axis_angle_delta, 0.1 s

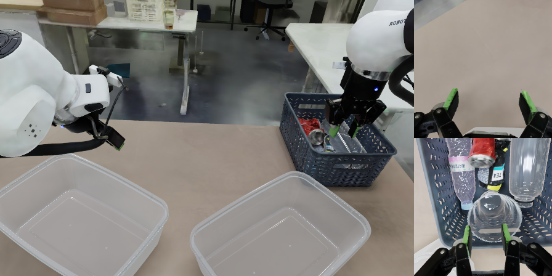R 501 -357 158, 5 0 -100, 5 -100 0, 45. L 484 234 122, 47 -21 -86, -51 -86 -7, 83. Camera -83 20 573, 79 -5 -61, -1 -100 6

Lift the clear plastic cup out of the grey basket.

right position: 0.2 -0.6 -0.4; rotation: 0.01 0.70 -0.71 2.1; gripper: 4.5
